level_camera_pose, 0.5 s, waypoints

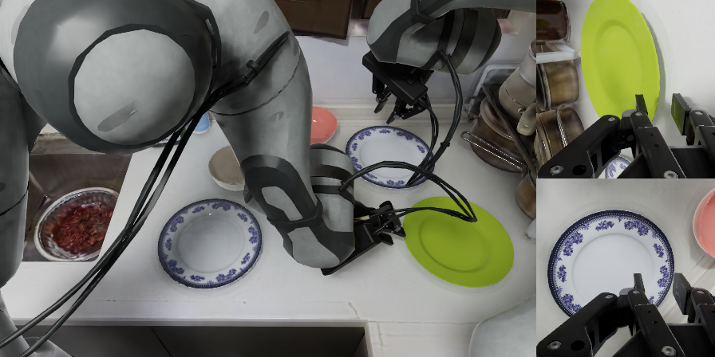R 250 552 656, -14 98 17, -62 -22 76, 32. L 243 669 416, 82 57 6, -57 82 -5, 28. Camera 722, -1 76 65, 100 2 0
R562638414486598517438478576032 L561667354582557506443582495028

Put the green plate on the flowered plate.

L572674355581558506443582495028
